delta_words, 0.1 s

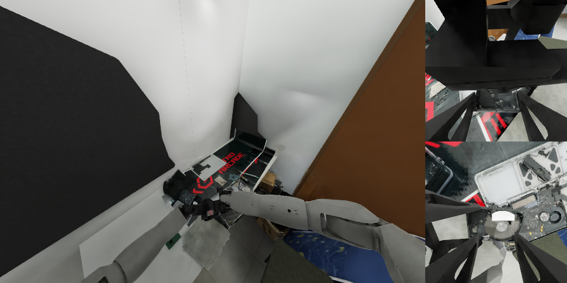R 60 772 398, -5 96 28, 97 -1 24, 58. L 20 791 403, 85 45 28, 16 30 -94, 70. Base. Camera 870, 0 55 83, 100 0 0

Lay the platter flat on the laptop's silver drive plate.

R right 1 down 2 away 2 tipaway 0 open 1 L right 0 tipaway 0 close 20
